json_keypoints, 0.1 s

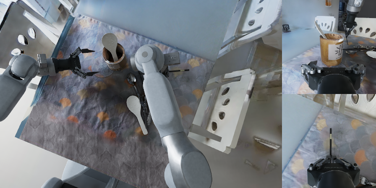R 665 -156 42, 20 -29 -94, -89 -45 -6, 4. L 586 170 62, 53 -76 -37, -82 -57 0, 101. Camera 419 -117 893, 12 5 -99, 36 -93 0
{"right": {"points": [640.9, -121.5, 154.8, 676.3, -150.5, 43.1, 654.6, -161.5, 41.8]}, "left": {"points": [521.9, 261.0, 106.5, 536.0, 135.2, 61.4, 635.2, 204.4, 61.6]}}

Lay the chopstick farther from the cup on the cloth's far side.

{"right": {"points": [641.8, -118.5, 178.3, 675.9, -147.0, 66.4, 658.1, -156.1, 65.1]}, "left": {"points": [521.8, 261.1, 106.3, 535.6, 135.0, 61.3, 635.5, 204.6, 61.6]}}
